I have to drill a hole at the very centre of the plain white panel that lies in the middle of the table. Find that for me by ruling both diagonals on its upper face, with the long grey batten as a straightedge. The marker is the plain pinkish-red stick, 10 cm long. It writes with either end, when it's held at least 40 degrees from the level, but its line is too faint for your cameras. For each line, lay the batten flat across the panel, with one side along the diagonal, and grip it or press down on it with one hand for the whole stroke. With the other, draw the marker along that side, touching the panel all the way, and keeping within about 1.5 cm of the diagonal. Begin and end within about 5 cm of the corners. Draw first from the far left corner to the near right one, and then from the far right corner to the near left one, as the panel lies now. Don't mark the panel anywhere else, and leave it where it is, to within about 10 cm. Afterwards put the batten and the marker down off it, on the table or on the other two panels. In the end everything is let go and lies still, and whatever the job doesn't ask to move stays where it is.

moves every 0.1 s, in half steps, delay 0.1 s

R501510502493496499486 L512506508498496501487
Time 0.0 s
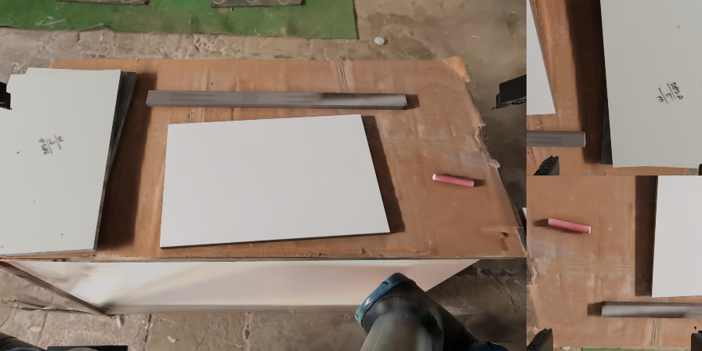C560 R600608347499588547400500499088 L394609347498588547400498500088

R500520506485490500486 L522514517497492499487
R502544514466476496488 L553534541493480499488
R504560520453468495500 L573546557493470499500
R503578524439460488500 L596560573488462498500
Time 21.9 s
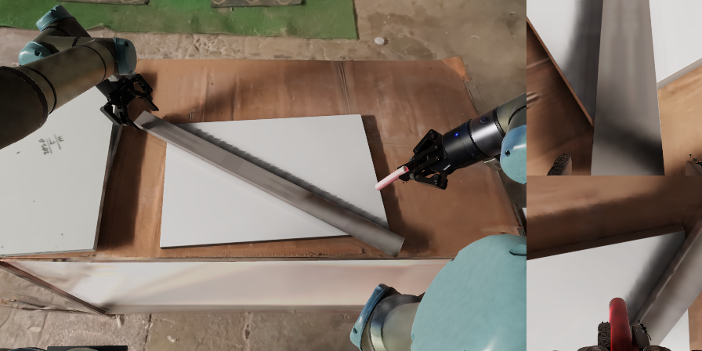C560 R576674355453588505489500401016 L423704412550582472451500413074

R480476599503452454490 L589456449509500516500
R481476603505452455490 L608472437513500521500
R481476603508452456490 L628490427515500526500
R481476603512452456490 L628494427515500526500
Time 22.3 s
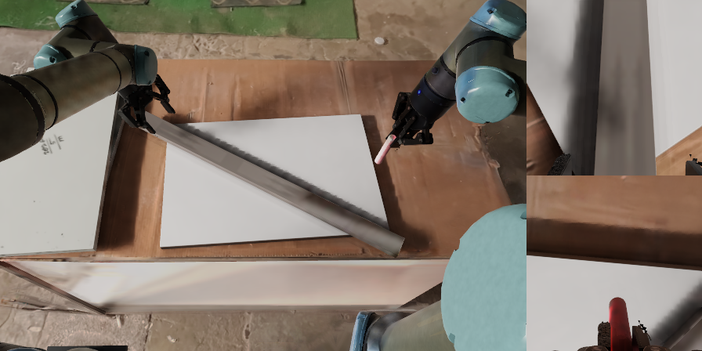C560 R573669373481598496519500402016 L439697403541588476451500413074

R480476601515452457490 L630500426516500528500
R480476601518452458490 L630500426515502526500
R482478589518458465490 L630500426516502528500
R484480578518464469490 L630502426515500526500
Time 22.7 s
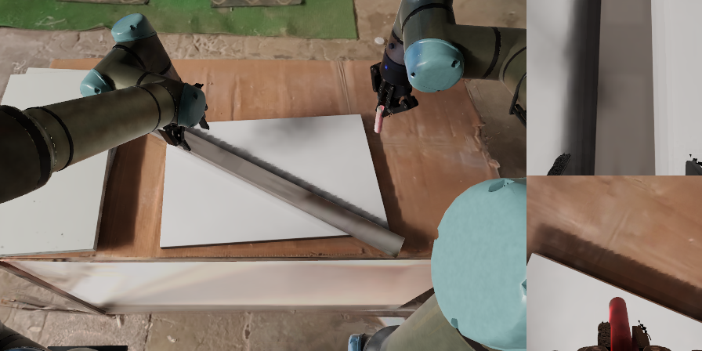C560 R570665391508600504547500412016 L462697390525596485450500413074

R489486554513476480490 L629502424518500527500
R492490538510484487490 L628502427517500526500
R496496517505492496490 L614500435514500524500
R497498508 L600500442511500521500
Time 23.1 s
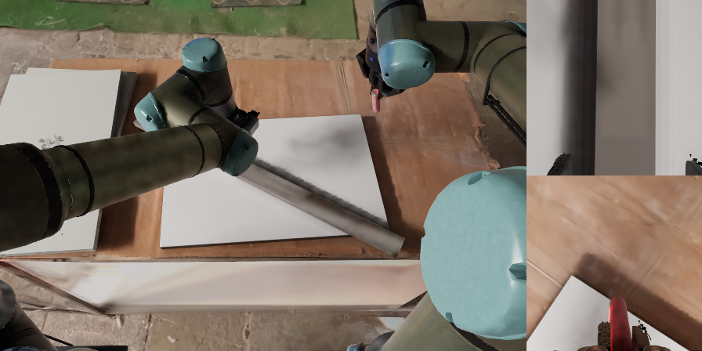C560 R568663400519597514560500420016 L485697376509599495450500413074

L566500460508500514500
L546500475506500509500
L518502491
L509502494
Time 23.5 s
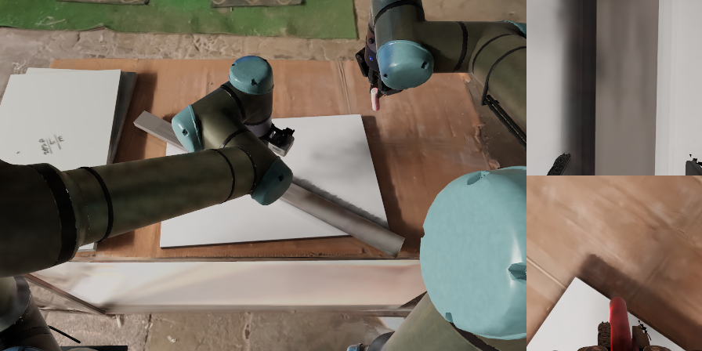C560 R568662400519597514561500420016 L497697370500600500450500413074

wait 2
L500510500
L500520500
L500540500
L497554499
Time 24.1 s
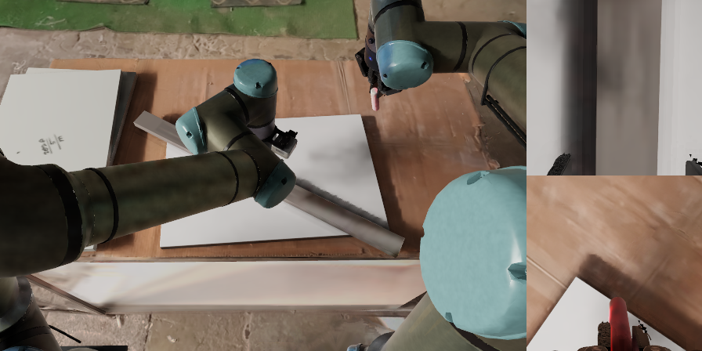C560 R568663400519597515561500421016 L498699369500600500450500413074

L497550499
L499538498
L500518500
L499510498
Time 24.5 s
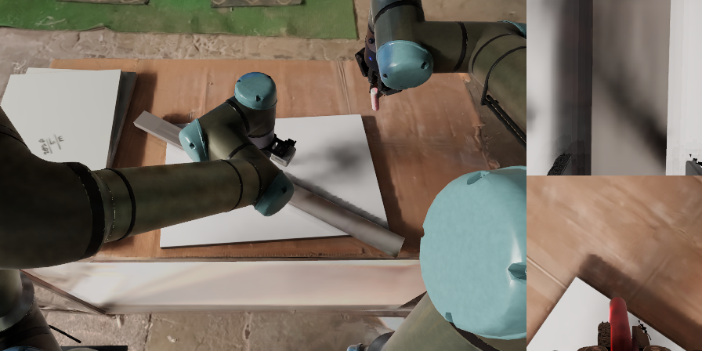C560 R568663400519597515561500421016 L498706369500600500450500413074

hold
hold
L500502500500500500460
L500500500500500500460
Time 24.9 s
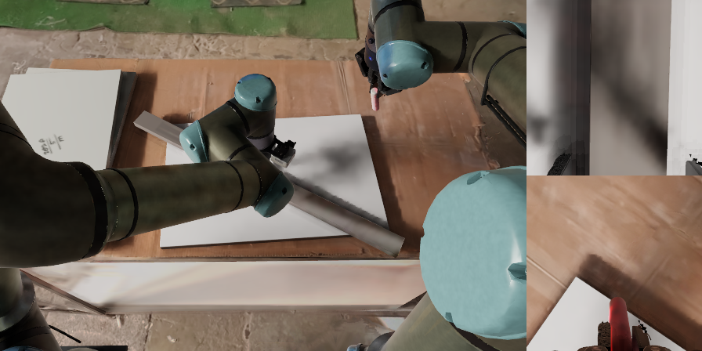C560 R568663400519597515561500421016 L498707369500600500451500413073

L500500500500500500460
L500500500500500500460
L499500498500500500460
L499500498500500500460
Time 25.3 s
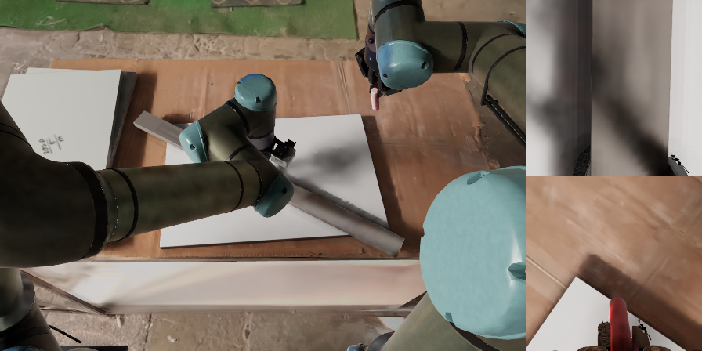C560 R568663400519597515561500421016 L498707369500600500451500413049

L500500500500500500460
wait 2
L500488500
L500474500
L501452502500494500490
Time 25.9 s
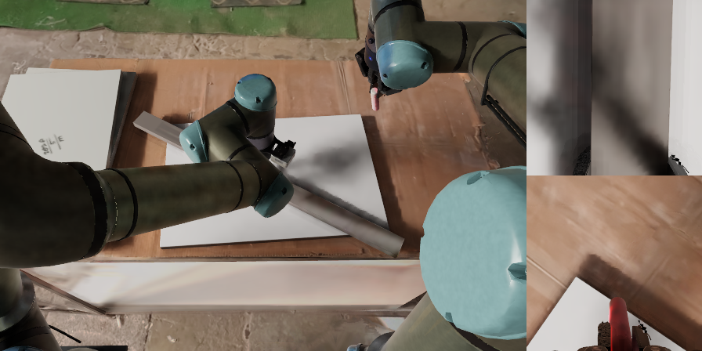C560 R568663400519597515561500421016 L497706369500600500451500413049

L502438506500488500490
L500446506500470500490
L497464510502456499490
L497484510501444497490
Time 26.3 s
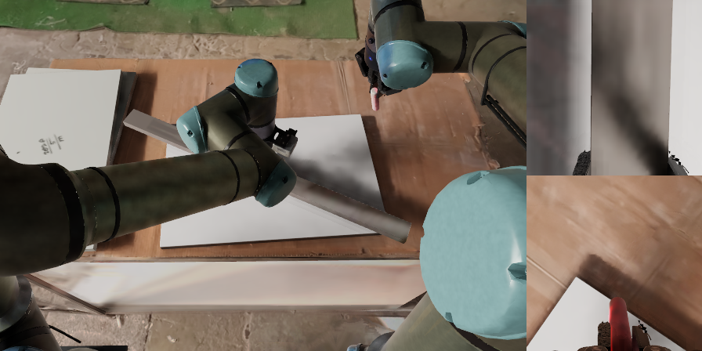C560 R568663400519597515561500421016 L497698369499600499461499408049

L496492512502442499490
L498498512502442499490
L496500512502442499490
L496502512502442499490
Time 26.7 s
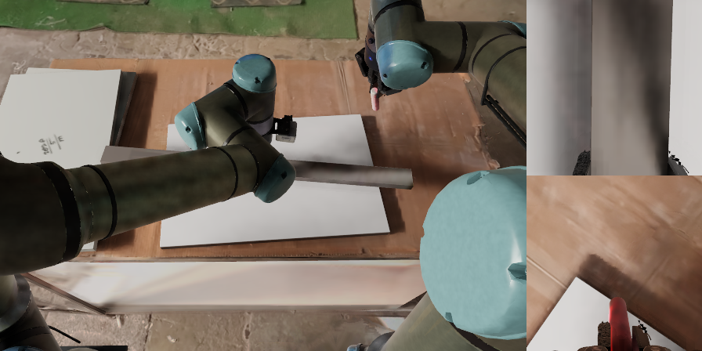C560 R568663400519597515561500421016 L496697371499600500496500400049

L496502512500442500490
L498502512500442500490
L496502512500442500490
L497508510501446497490
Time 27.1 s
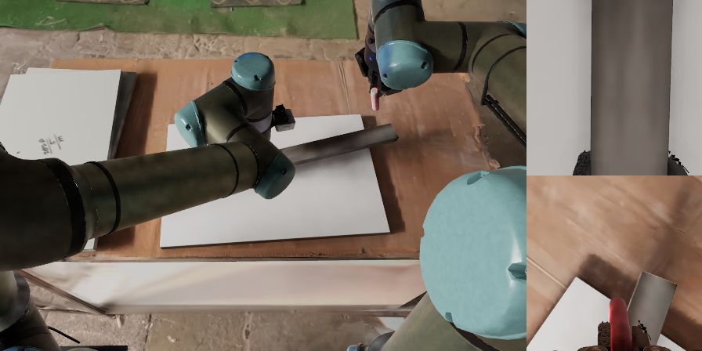C560 R568663400519597515561500421016 L496698372499600500532500405049

L497514510502448499490
L499528507502462499490
L498536505500474500490
R494506507 L500536504499490498490
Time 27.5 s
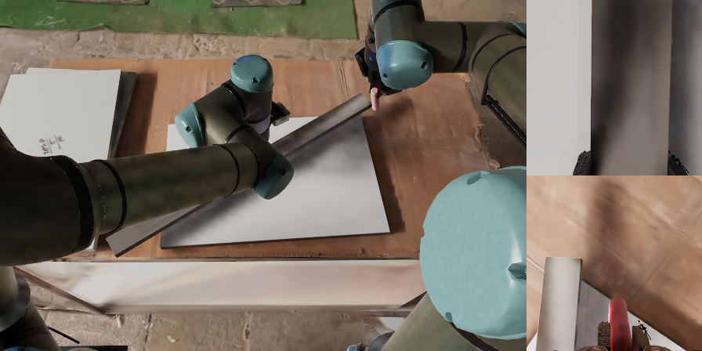C560 R568663400519597515561500421016 L495701374500600500558500418049

R488512513 L499530503
R477532533 L501520502
R469546547 L501514502
R476568559 L501506502500500500526
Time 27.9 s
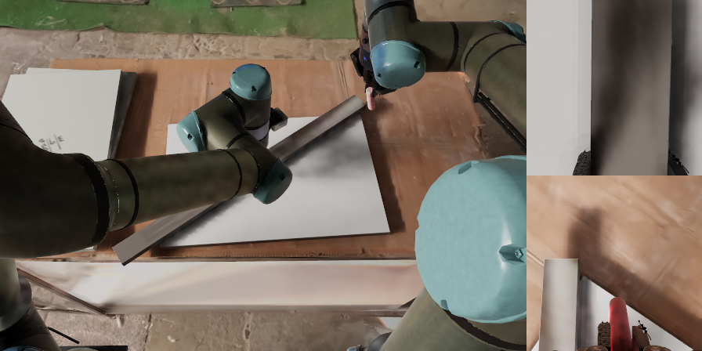C560 R565666404519597515561500421016 L495706374500600500560500420049

R490578560 L501502502500500500526
R511572547 L501498502500500500526
R522558534 L501498502500500500519
R525538518 L497488497500500500507
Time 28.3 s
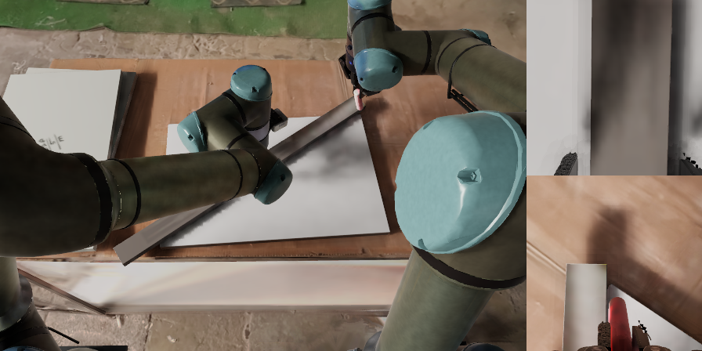C560 R563678414519597515561500421016 L495707374500600499560500420071

R518530512 L491478495
R508516503 L469458478503500497500
R504508500 L451450464
L417456439507500491500
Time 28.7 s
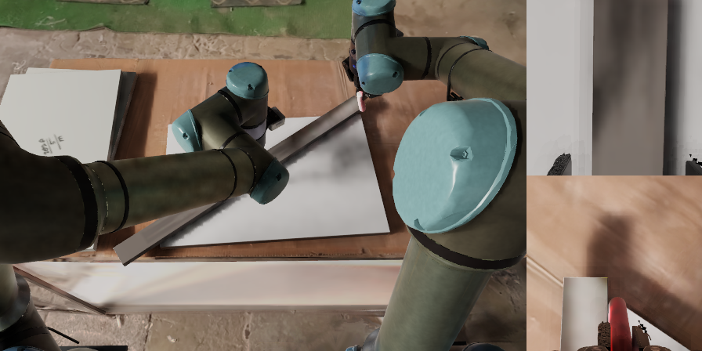C560 R566683416519597515561500421016 L492703371500600500560500420074

L399470426510500487500
L382488412513500484500
L383494414513500484500
L382500410513500484500
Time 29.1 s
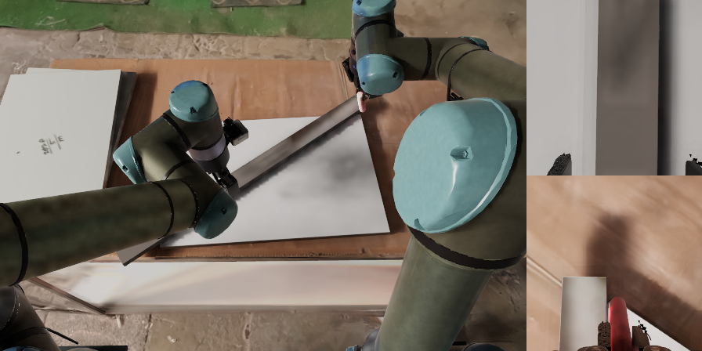C560 R566683416519597515561500421016 L474698358508600506560500420074

L382500412513500484500
L382500410513500484500
L382500412513500484500
L382500412512500482500
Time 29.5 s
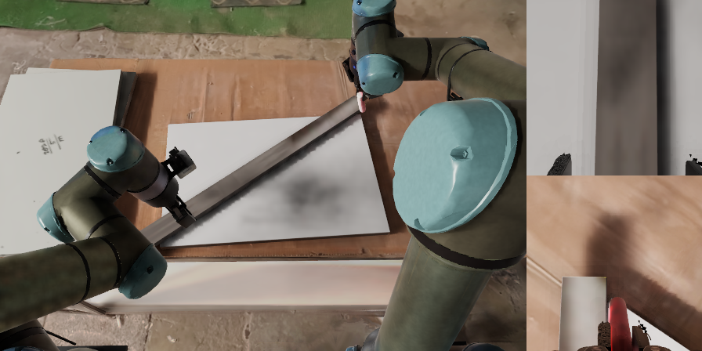C560 R566683416519597515561500421016 L452699341518598514560500420074

L383500414513500484500
L398500425509500485500
L411500435508500488500
L442500457505500491500
